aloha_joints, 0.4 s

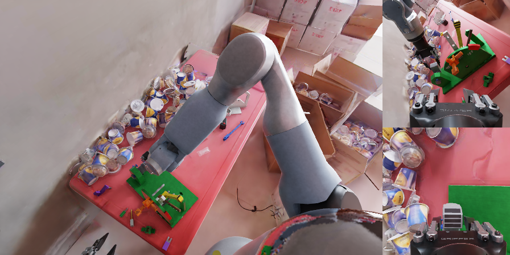R joints -111 -69 55 110 -96 31 -9, 538 -180 89, 49 -6 -87, -86 11 -50, 44. L joints -25 -8 67 -118 -14 -20 28, 410 101 198, 29 -81 -50, -62 24 -75, 46. Camera 149 61 906, 34 -50 -80, -82 -57 0
[-0.431, -0.148, 1.176, -2.066, -0.252, -0.345, 0.489, 0.45, -1.940, -1.199, 0.953, 1.928, -1.677, 0.549, -0.152, 0.42]

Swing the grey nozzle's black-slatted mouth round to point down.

[-0.431, -0.148, 1.176, -2.066, -0.252, -0.345, 0.489, 0.45, -1.825, -1.240, 0.905, 1.994, -1.612, 0.516, -0.139, 0.42]
